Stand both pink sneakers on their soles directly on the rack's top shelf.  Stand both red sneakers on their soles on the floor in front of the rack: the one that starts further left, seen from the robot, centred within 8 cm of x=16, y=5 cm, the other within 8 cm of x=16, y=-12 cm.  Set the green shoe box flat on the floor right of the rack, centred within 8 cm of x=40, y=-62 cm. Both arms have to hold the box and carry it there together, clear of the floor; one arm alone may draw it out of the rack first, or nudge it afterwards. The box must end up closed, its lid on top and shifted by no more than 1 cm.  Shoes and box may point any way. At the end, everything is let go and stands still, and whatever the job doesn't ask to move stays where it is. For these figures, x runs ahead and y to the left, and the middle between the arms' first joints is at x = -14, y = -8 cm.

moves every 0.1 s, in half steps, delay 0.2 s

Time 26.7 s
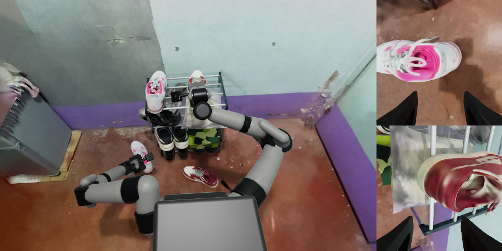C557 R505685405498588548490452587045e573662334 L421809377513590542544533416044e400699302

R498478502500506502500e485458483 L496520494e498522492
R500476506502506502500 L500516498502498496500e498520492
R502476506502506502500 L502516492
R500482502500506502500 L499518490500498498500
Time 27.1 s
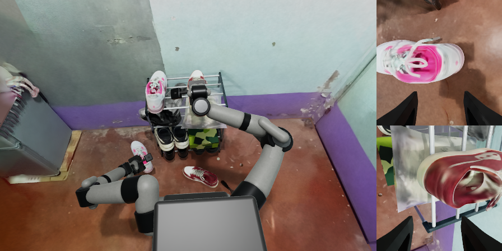C557 R505682405499588547495453588045e571657333 L420811379514588546547534419044e400702301

R498482502500506502500e487470485 L494516494
R498486500e489468481 L496512496502498498500
R500488502 L502506500
R500492504
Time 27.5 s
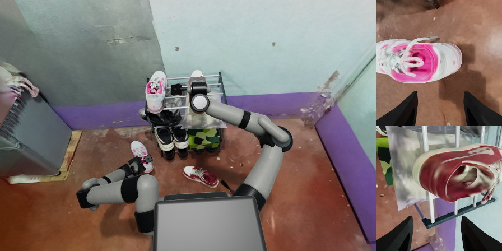C557 R505679405499589545499454589045e569654331 L419814377514588545548534419044e400704301

R502498504
R502498504
hold
hold
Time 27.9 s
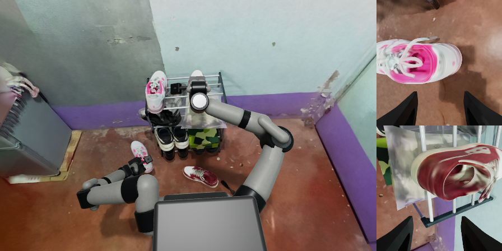C557 R505678405499588547499453588045e568652330 L419814377514588546549534420044e400704301

hold
hold
R499514512492498500500 L495518512492504496500
R501532522484498499500 L491536524486506493500
R503544526480498499500 L493548526482508493500
